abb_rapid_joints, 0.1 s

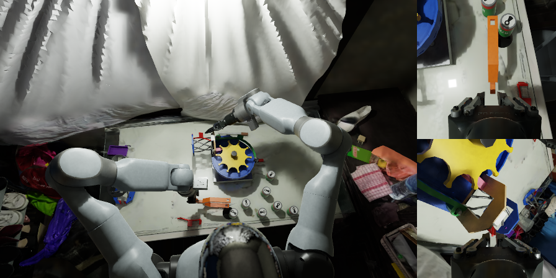R joints -136 -74 63 66 -49 31 46, 585 11 206, -3 74 -67, -61 52 60, 11. L joints -54 -58 113 -125 -75 36 16, 298 78 105, -1 -18 -98, -99 13 -1, 24. Camera 14 46 1230, 46 -3 -89, -8 -100 0
T_ROB_R: MoveAbsJ [-136.1,-74.0,62.9,65.8,-49.2,31.4,46.0], vmax, fine, tool0;
T_ROB_R: g_MoveTo 11.4;
T_ROB_L: MoveAbsJ [-54.2,-58.3,112.8,-124.8,-75.3,36.1,15.6], vmax, fine, tool0;
T_ROB_L: g_MoveTo 24.4;

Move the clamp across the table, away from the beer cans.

T_ROB_R: g_MoveTo 10.8;
T_ROB_L: MoveAbsJ [-55.4,-60.9,114.7,-125.1,-78.2,34.6,13.6], vmax, fine, tool0;
T_ROB_L: g_MoveTo 24.9;
